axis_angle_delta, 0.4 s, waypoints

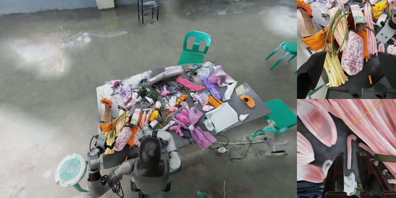R 264 54 26, 1 2 -100, 88 47 2, 18. L 152 288 256, 75 -27 -60, -32 -95 3, 82. Camera -109 14 1199, 54 3 -84, 6 -100 0

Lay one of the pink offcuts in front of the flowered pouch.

right position: 0.2 -0.2 -1.7; rotation: -0.64 -0.67 0.37 1.0; gripper: 1.5
left position: 0.0 0.0 0.0
